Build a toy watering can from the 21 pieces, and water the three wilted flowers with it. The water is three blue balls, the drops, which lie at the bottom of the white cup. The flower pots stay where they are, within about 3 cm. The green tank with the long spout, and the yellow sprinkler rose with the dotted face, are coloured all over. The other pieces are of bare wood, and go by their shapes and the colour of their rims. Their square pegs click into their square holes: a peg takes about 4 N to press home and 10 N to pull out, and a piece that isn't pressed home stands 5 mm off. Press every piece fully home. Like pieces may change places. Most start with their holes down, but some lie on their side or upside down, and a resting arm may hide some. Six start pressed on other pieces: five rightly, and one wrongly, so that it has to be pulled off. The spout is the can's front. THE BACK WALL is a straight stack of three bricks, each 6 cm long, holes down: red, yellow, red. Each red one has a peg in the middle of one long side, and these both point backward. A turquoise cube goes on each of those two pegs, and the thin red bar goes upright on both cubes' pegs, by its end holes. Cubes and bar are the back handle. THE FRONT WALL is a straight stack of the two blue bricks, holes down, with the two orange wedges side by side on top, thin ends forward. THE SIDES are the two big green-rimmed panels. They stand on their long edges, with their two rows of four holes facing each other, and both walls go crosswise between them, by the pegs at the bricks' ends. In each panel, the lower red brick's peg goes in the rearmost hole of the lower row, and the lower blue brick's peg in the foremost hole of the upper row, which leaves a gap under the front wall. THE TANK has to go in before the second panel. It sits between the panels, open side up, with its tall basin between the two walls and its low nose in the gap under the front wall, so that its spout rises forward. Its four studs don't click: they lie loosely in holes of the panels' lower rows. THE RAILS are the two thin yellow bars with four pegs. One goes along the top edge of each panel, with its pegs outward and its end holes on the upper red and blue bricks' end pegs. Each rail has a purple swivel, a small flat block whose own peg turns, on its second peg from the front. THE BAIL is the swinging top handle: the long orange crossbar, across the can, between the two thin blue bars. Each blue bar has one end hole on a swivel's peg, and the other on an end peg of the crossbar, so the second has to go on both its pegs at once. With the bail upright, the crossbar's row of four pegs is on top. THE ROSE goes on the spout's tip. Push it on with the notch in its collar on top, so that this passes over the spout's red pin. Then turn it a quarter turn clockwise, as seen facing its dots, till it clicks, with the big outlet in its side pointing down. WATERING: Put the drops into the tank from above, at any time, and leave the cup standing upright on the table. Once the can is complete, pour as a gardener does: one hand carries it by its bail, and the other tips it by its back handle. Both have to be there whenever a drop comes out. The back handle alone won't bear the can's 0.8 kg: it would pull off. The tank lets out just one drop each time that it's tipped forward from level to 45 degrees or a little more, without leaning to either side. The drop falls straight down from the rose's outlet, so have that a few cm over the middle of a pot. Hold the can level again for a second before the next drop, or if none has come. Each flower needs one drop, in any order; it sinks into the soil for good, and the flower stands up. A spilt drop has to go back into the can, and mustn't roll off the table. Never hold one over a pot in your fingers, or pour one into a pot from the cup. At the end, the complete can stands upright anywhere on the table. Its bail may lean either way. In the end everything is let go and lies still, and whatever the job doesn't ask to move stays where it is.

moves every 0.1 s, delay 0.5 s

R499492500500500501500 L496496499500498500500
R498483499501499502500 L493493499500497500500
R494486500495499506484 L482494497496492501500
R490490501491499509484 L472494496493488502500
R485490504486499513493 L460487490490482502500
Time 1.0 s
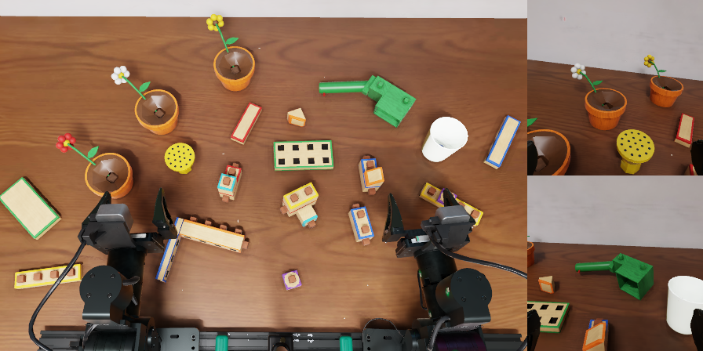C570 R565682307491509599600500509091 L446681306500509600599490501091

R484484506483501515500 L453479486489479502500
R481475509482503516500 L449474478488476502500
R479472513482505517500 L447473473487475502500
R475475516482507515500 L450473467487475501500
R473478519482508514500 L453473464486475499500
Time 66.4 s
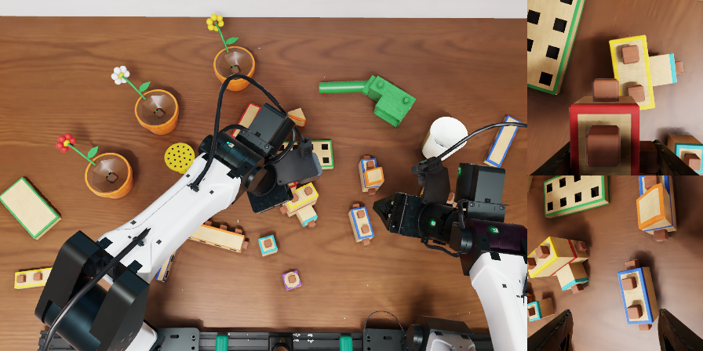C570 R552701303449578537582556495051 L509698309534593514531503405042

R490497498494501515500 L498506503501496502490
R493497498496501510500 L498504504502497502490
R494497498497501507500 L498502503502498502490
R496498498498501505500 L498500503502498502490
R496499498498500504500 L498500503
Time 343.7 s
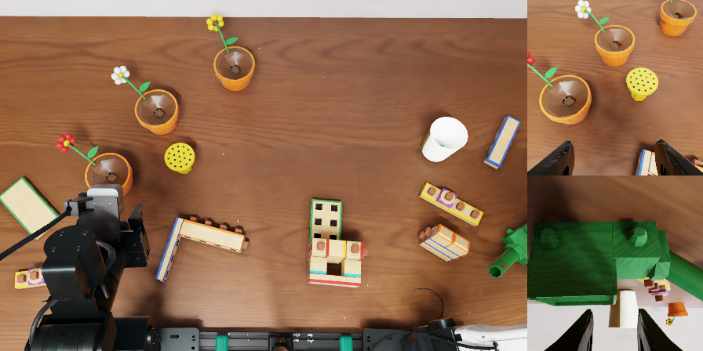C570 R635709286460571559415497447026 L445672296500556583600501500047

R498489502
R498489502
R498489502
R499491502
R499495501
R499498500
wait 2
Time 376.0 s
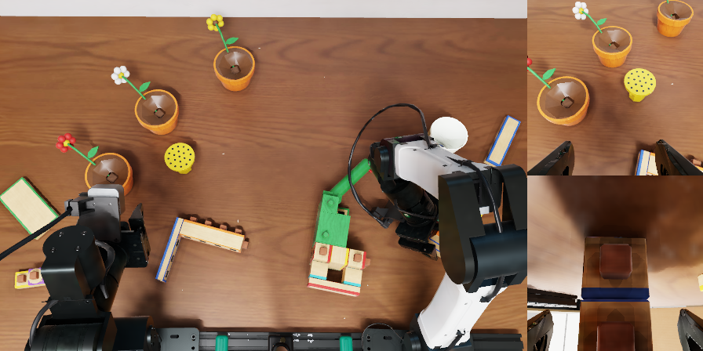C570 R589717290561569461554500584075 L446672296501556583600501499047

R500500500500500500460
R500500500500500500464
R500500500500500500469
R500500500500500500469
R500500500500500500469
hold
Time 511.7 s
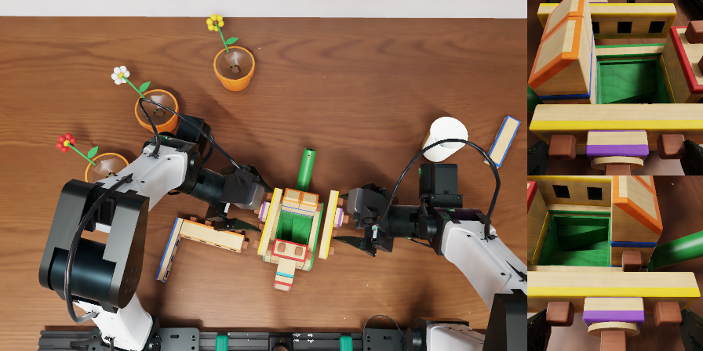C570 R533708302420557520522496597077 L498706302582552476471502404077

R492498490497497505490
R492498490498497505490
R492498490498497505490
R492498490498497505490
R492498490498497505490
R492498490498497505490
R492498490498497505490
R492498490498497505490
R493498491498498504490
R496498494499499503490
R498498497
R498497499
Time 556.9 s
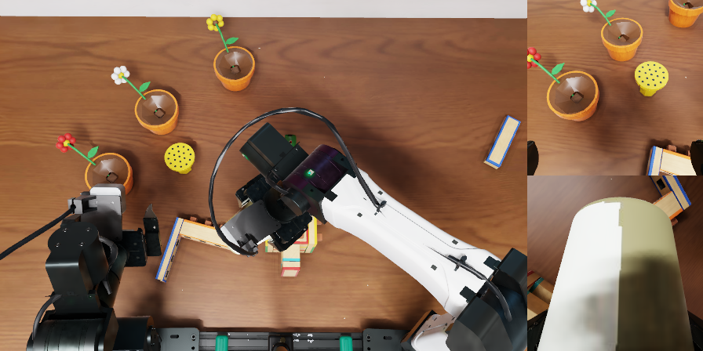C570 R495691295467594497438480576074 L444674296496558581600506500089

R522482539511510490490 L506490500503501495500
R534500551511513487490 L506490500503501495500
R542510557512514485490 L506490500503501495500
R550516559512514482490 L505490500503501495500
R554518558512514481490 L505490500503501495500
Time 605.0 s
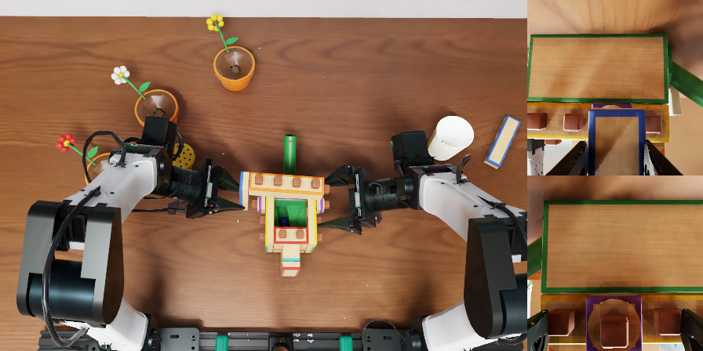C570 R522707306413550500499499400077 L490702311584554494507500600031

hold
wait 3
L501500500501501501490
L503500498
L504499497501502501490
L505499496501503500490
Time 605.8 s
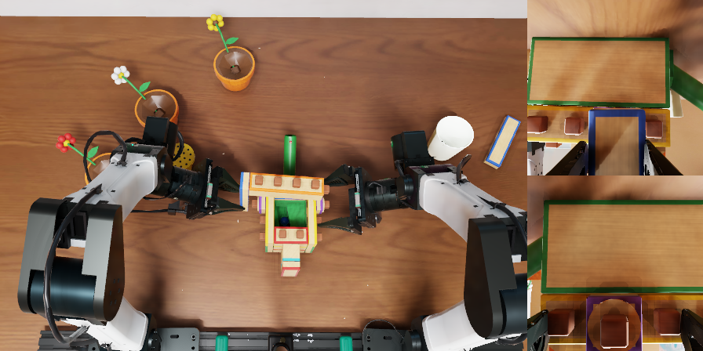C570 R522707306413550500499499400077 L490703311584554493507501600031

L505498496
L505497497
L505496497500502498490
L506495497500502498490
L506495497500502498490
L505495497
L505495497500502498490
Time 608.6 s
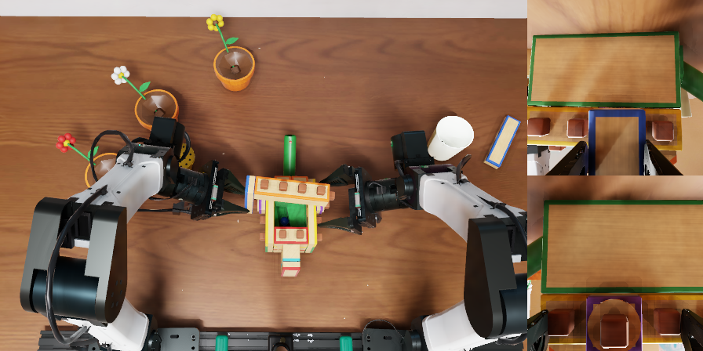C570 R522707306413550500500500400077 L493703310584554491511500599031

L506486496499501493490
L506486496499501493490
L507486496499501493490
L506486496499501493490
L506486496499501493490
L506486496499501493490
R497497498500500502490 L507489497500499493490
R494494497500499504490 L507493497500497494490
R494494497500498505490 L508493495499495493490
R493494496500498505490 L509492494498493493490
R491492495500498506490 L512489492497496493490
R489490494500497508490 L514487491495499493490
R487487493500496509490 L515485490496502492490
R485485492500495511490 L516482488497504490490
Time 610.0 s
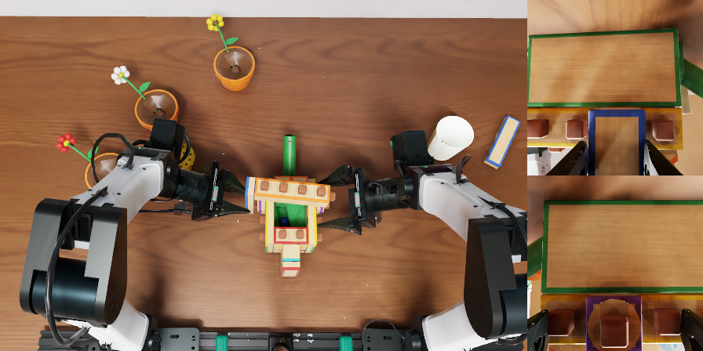C570 R522707306413550500500500400077 L493703310585552493510497599031

R484483491500495512490 L518479487498505488490
R482481490500494513490 L519477485499507487490
R482481490499494513490 L519477485499507487490
R482481490499494513490 L519477486500507487490
R482481490500494513490 L519477486500507486490
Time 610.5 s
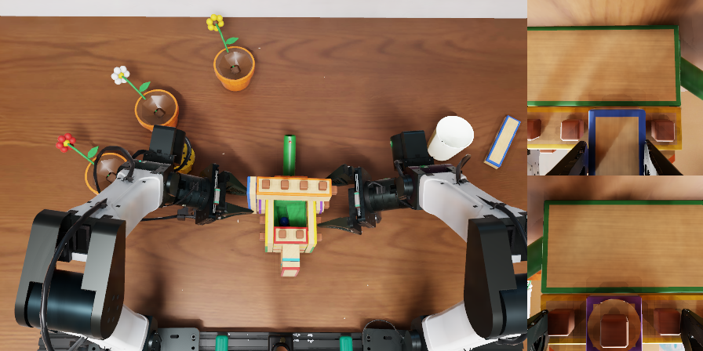C570 R522707306413550500500499400077 L494703310586550497504499600031

R482481490500494513490 L518477486500507484490
R482481490499494513490 L519477486500508485490
R482481490500494513490 L519477487500509486490
R482481490500494513490 L519477487500509488490
R482481490499494513490 L520477488501509489490
R482481490499494513490 L520477488500508490490
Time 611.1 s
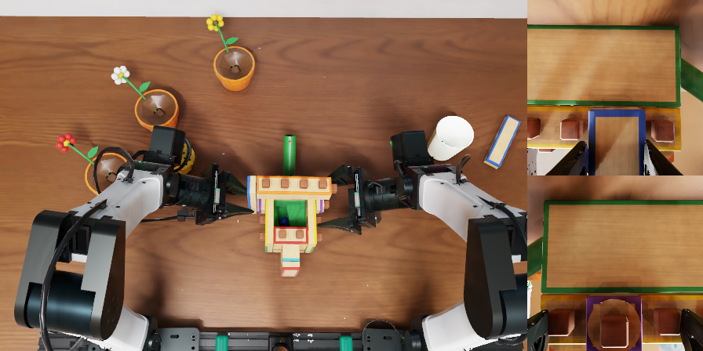C570 R522707306413550500500499400077 L494703310587550498503500600031

R482481491500494513490 L520477487500507490490
R482481491500494513490 L520477487500506489490
R482481491500494513490 L520477486500505488490
R483481490499494513490 L519478485499505486490
R482481490500494513490 L519478485499506485490
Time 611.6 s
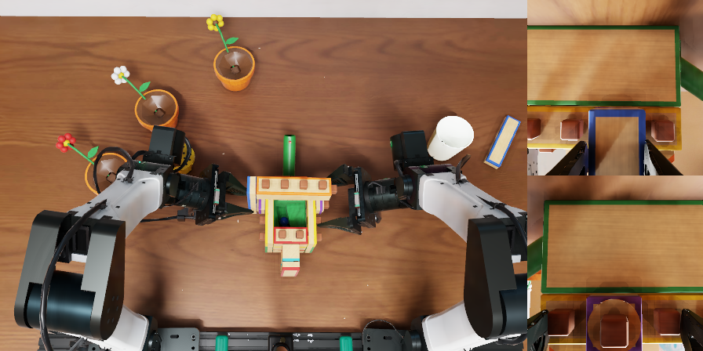C570 R522707306413550500500500400077 L494703310587550497503499600031

R482481491500494513490 L519477486498508485490
R483481490499494513490 L519477486498509484490
R483481490500494513490 L519477487498509486490
R482481491500494513490 L520477488499509487490
R482481490499494513490 L520477488498508487490
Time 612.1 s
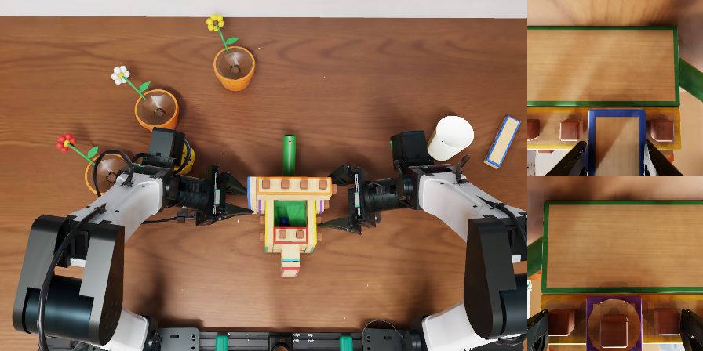C570 R522707306413550500500499400077 L494703309586550499502498600031

R483481491499494513490 L520477488499508487490
R489488494500497508490 L512485493499505492490
R496495498500499504490 L505493498499502497490
R502501500500501500490 L499499501500500501490
R508507502500503496490 L493506504500497506490
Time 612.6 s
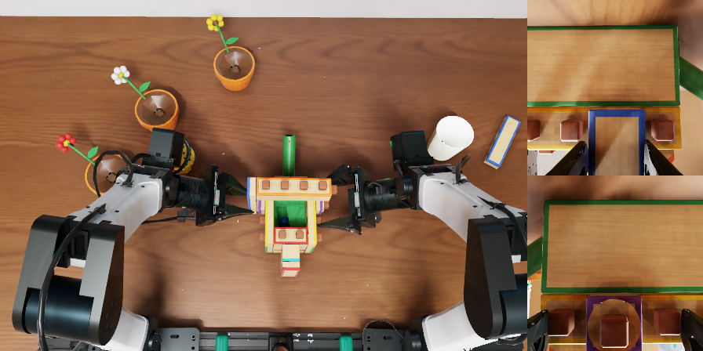C570 R522707306413550500500500400077 L494703309587550499503497600031

R506505501500502498490 L495504503500498504490
R504503500 L497502502500499503490
R503502500 L497502502500499503490
R503503500 L497502502500499503490
R503503500 L497502502500499503490
R503503500 L497502502500499503490
R503503500 L497502502500499503490
R504503500 L497502502
R504503500 L497502502
R503503500 L497502502
R503503500 L497502502
R503503500 L497502502
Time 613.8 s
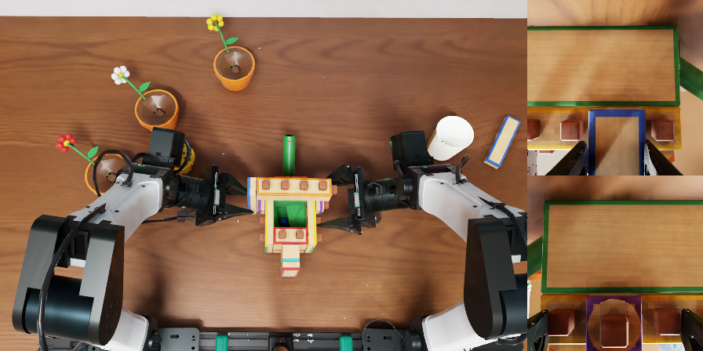C570 R522707306413550500500500400077 L494703309586551499503498600031

R504503500 L497502502
R504503500 L497502502
R504503500 L498502502
R503503500 L498502501
R503503500 L499501501
R503503500 L499502501
R504503500 L499502501
R504503500 L498502502
R504503500 L498502502
R503503500 L498501501
R503503500 L498501501
R503503500 L499502501
R504503500 L499502501
R504503500 L499502501
R503503500 L498501501
R503503500 L498502501500499501517
R503503500 L499501501500499501517
R504503500 L499502501500499501514
R504503500
R504503500
R503503500
R503503500 L500498501
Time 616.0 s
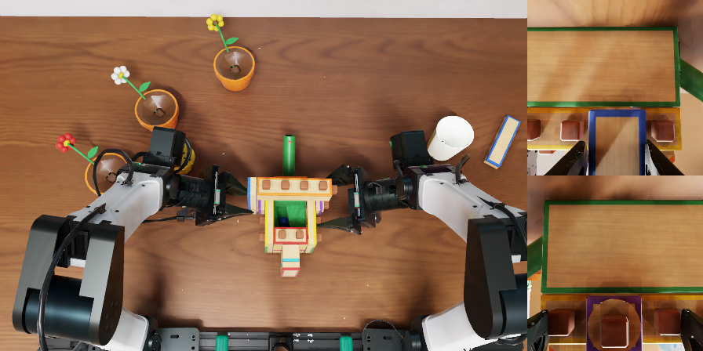C570 R522707306413550500500500400077 L494703309586552498503499600046

R503502500 L500496501
R503502499 L500490500
R503502500 L500484501
R503502500 L501476504
R503502500 L501472507504500499500
R503502500 L501470507504500498500
R503502500 L502470507504501498500
R503502499 L502472506504501498500
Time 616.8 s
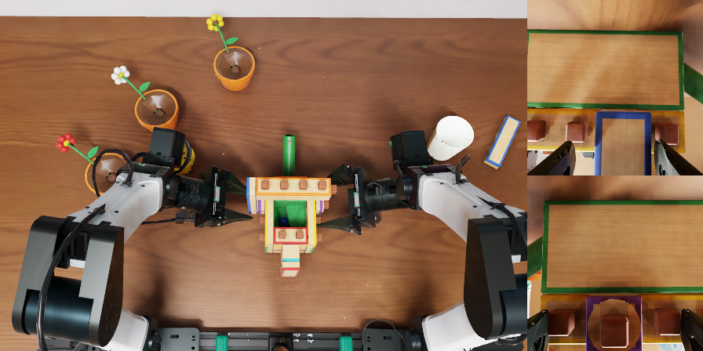C570 R522707306413550500500500400077 L493703308585553497502501600046

R503502499 L502473507505501498500
R502502500 L502479505505501498500
R502502500 L502483505505501498500
R502502500 L502488505504501498500
R503502500 L502489505504501498500
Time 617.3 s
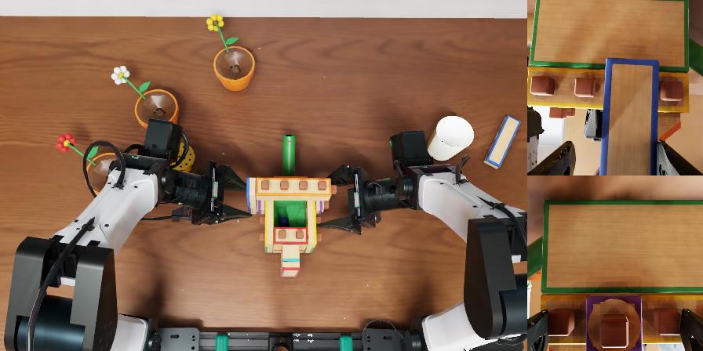C570 R522707306413550500500500400077 L493694308585553497502503600046

R503502500 L502490505504500498500
R502502500 L502491504504500498500
R502502500 L502491504504500498500
R502502499 L501492503503500498500
R502502500 L501493503503500498500
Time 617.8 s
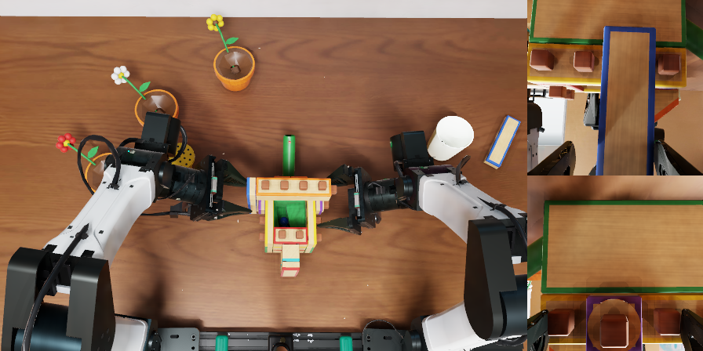C570 R522707306413550500499500400077 L494691308585553497503502600046

R502502500 L501493503503501498500
R502502500 L501493503503500498500
R502502500 L502493504503500498500
R502502500 L501493503503500498500
R502502500 L501493503502500498500
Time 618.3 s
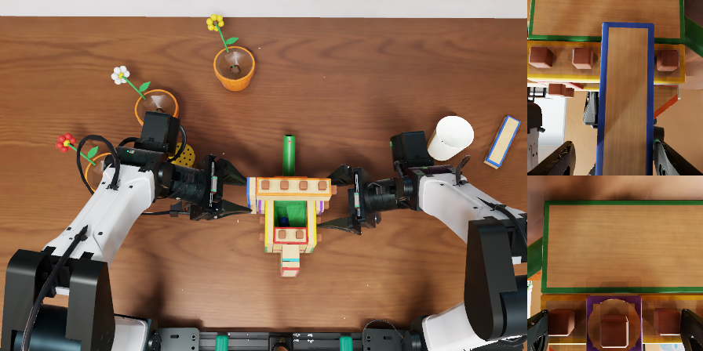C570 R522707306413550501499500400077 L494690308585553497503501600046

R502502500 L501493503503500498500
R502502500 L502493503503500498500
R502502500 L501493503502500498500
R502502500 L501493503502500498500
R502502500 L502493503503500498500
R502502500 L502493503503500498500
R501502499 L501493503502500498500
R501502500 L501493503502500498500
R501502500 L502493503503501498500
R501502500 L502493503503500498500
R501502500 L502493504503500498500
R501502500 L501493503502500498500
R501502500 L501493503502500498500
R501502500 L502492504503501498500
R501502500 L502490505504501497500
R501502500 L503489505505501497500
R501502500 L503488505505501496500
R501502500 L503489505504500496500
R501502500 L503489504504500497500
R501502500 L502491503503500497500
R501502500 L501495502502500498500
R501502500 L501495502
R501502500 L502495502
R501502500 L501495502
R501502500 L501495502
L501495502
R501502500 L501495502
R501502500 L501495502
R501502500 L501495502
R501502500 L501495502
R501502500 L501496502
R501502500 L501497502
L501498502
R501502500
R501502500
R501502500
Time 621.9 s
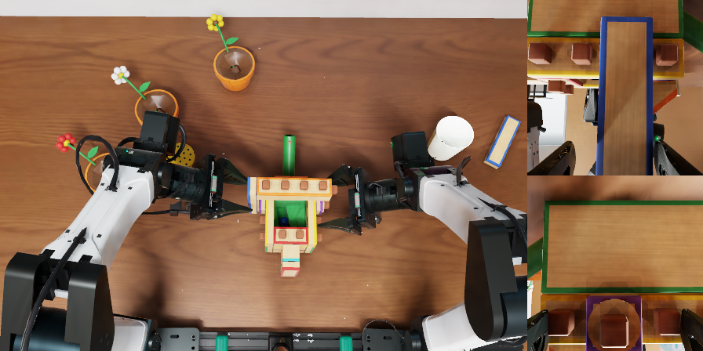C570 R522707306413550501499500400077 L494689309585552498503499600046

R501502500
L500499501500500500460
R501502500 L500499501500500500460
L500499500500500500469
L500499500499500500469
L500499500499500500469
hold
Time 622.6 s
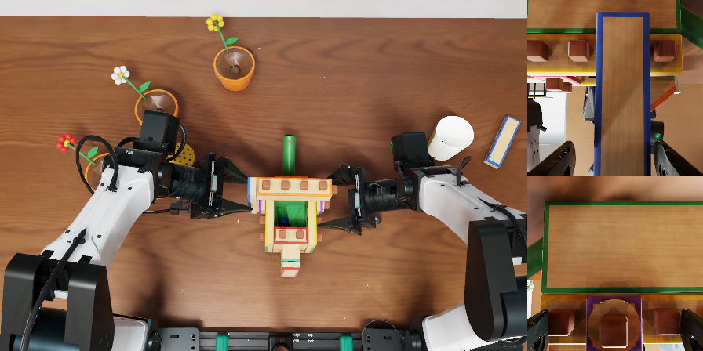C570 R522707306413550501499500400077 L494689309586552498503498600039

hold
hold
hold
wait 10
L500503500500500501490
L499507498499500502490
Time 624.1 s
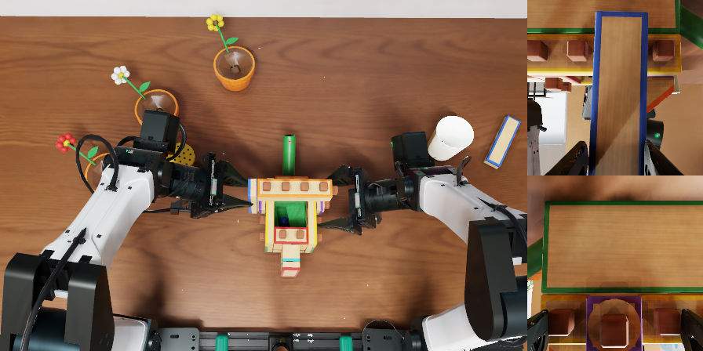C570 R522707306413550501499500400077 L494688309585552498503499600031

L499509497498500503490
L499511496498500504490
L499511497498500504490
L499511497498500504490
L498511497498500504490
L498511497498500503490
L499511497498500503490
L499511497498500503490
L498511496498500504490
L498511496497500504490
L499511496498500503490
L499511497498500503490
L498511496498500504490
L498511496497500504490
L498511496498500503490
L499511497498500503490
L499511496498500503490
L498511496498500504490
L498511495497500504490
L498511496498500503490
L499511497498500503490
L499511496498500503490
L498511496498500504490
L498511495497500504490
L499511496498500503490
L499511497498500503490
L499511496498500503490
R501501500499500500514 L498511495497500504490
R500501500499500500514 L498511495497500504490
R500501500500500500512 L499511496498500503490
R493493496500497505500 L499510496498500503490
R489489495499496508500 L499510496498500503490
R487486495499496510500 L499510495498500503490
R487481501502496511500 L499510495498500503490
R487476505504496511500 L499510495497500503490
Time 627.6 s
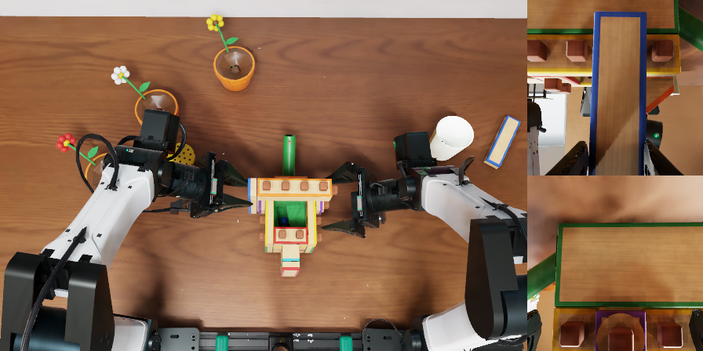C570 R525710307417556503496500400089 L494689309585552498503499600031

R490474505504496511500 L499510495497500503490
R493472505504496511500 L499510496498500503490
R497469505504496511500 L499510496498500503490
R500467505505495511500 L499510496498500503490
R502460506507495511500 L499510495497500503490
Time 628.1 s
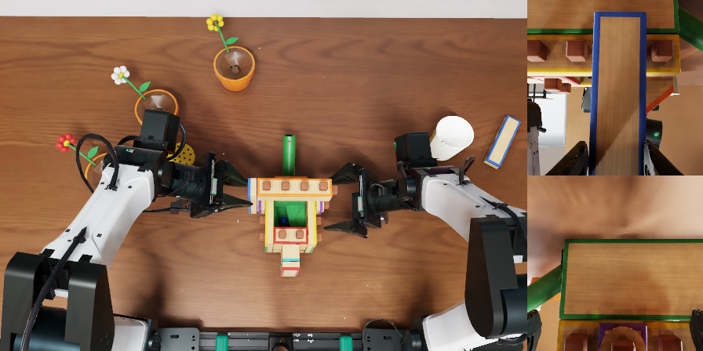C570 R527712307419559504496501400090 L494689309585552498503499600031

R503455508509495511500 L499510495497500503490
R503448512512495509500 L499510496498500503490
R504443515516494507500 L499510496498500503490
R507446520522493502500 L499510495498500503490
R511454524527491499500 L499510495498500503490
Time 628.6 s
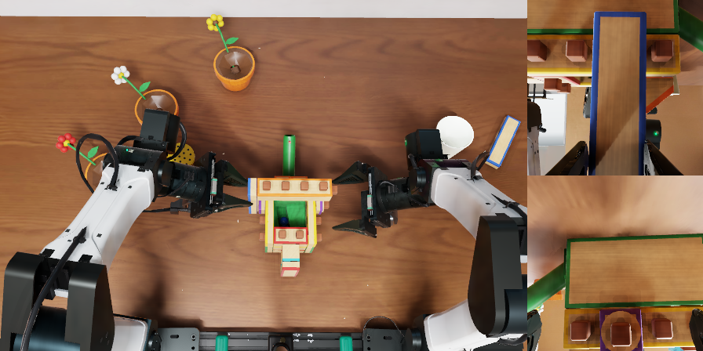C570 R531709307420560502495497400090 L494689309585552498503499600031

R520469529530489492500 L499510495497500503490
R528480533533486487500 L499510495497500503490
R537488536534484482485 L499510496498500503490
R542493538534482478486 L499510496498500503490
R548495539532480475493 L499510495498500503490
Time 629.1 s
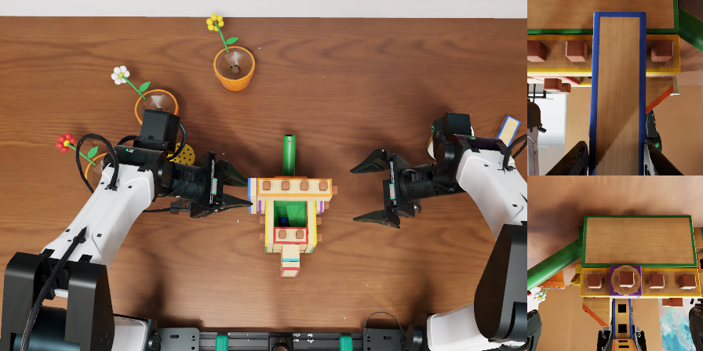C570 R539698309422563503499503400090 L494689309585552498503499600031

R551495539529479473500 L499510495497500503490
R554491538526478471500 L499510495497500503490
R555489536524478470500 L499510495498500503490
R557486533520478469500 L499510496498500503490
R558484530517479469500 L499510495498500503490
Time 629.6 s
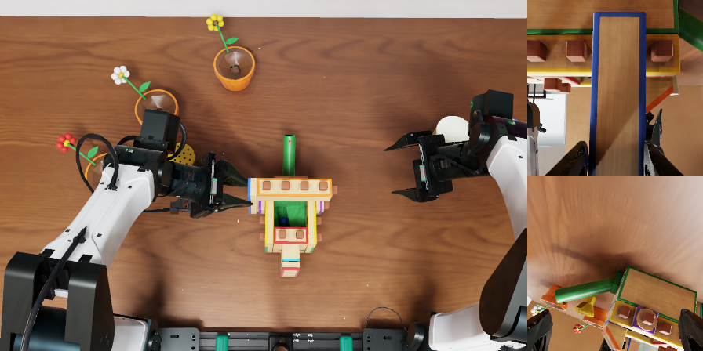C570 R562699322446582520522536409076 L494689309585552498503499600031

R559482528513479469500 L499510495497500503490
R559480525510480468500 L499510495497500503490
R556481522507481469500 L499510495498500503490
R554482519505482471500 L499510496498500503490
R544494516503484476500 L499510495498500503490
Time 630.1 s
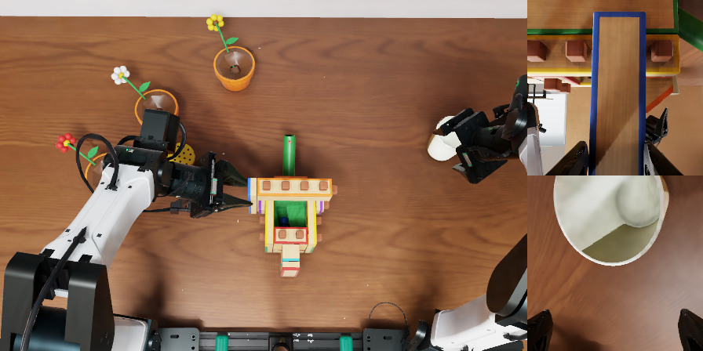C570 R592700334482593533557537426076 L494689309585552498503499600031

R535505516502486481500 L499510495497500503490
R518522514501488489500 L499510495497500503490
R504538510499489495500 L499510495498500503490
R492545508499490501500 L499510496498500503490
R486543508500491504500 L499510495498500503490
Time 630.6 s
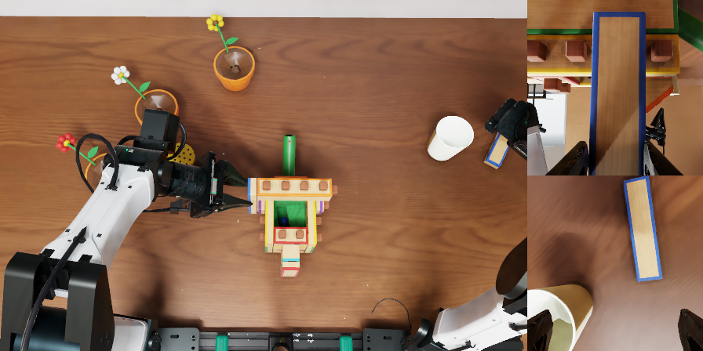C570 R620697338516592537577512437076 L494689309585552498503499600031

R483530510502492506500 L499510495497500503490
R483520512503493507500 L499510495497500503490
R483510514504493507500 L499510495498500503490
R483506514504494507500 L499510496498500503490
R482503514504494507500 L499510495498500503490
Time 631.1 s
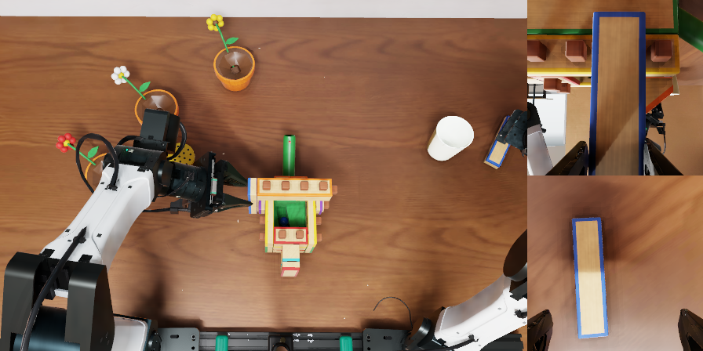C570 R633708339532587537581494442076 L494689309585552498503499600031

R482502514505494507500 L499510495497500503490
R482501514505493507500 L499510495497500503490
R481501514505493507500 L499510495498500503490
R481501514505493507500 L499510496498500503490
R481501513505494507500 L499510495498500503490
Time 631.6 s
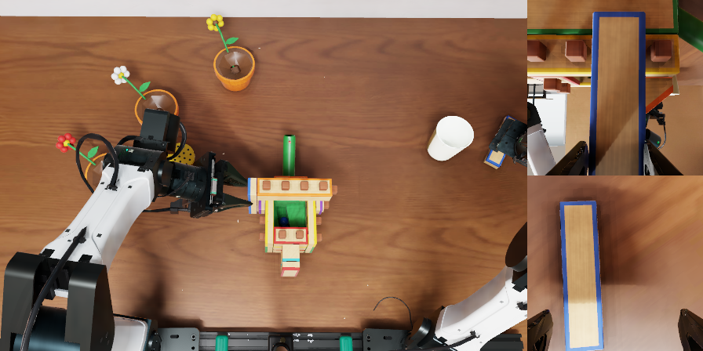C570 R634715339533588535582492443076 L494689309585552498503498600031

R481501514505494507500 L499510495497500503490
R481501514504493507500 L499510495497500503490
R481500514505493507500 L499510495498500503490
R481500514505493507500 L499510496498500503490
R481500514505493507500 L499510495498500503490
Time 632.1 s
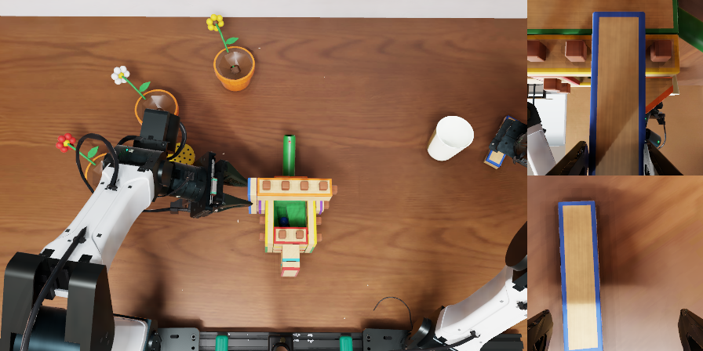C570 R634715339533588535582492443076 L494689309585553498503498600031

R481500514505493508500 L499510495497500503490
R481500514505493508500 L499510495497500503490
R481500514505494507500 L499510495498500503490
R481500515505493507500 L499510496498500503490
R481500515505493508500 L499510495497500503490
R481500514505493508500 L499510495497500503490
R481500515505493508500 L499510496498501503490
R481500515505493508500 L499510496498500503490
R481500515505493507500 L499510496498500502490
R481500515505493508500 L499510496498500503490
R481500515505493508500 L499510495497500503490
R481500515505493508500 L499510495498500503490
R481500515505494508500 L499510495498500503490
R481500515505493508500 L499510495498500503490
R482499514505494507500 L499510495497500503490
R482499514505494507500 L499510495497500503490
R482499514505494507500 L499510495498500503490
R482500515505493507500 L499510495498500503490
R483501516505493507500 L499510495498500503490
R484506519505493506500 L499510495497500503490
R485509522505493506500 L499510495497500503490
R486512523505493506500 L499510495498500503490
R488513525505493506500 L499510495498501502490
R489510526506493506500 L499510495498500503490
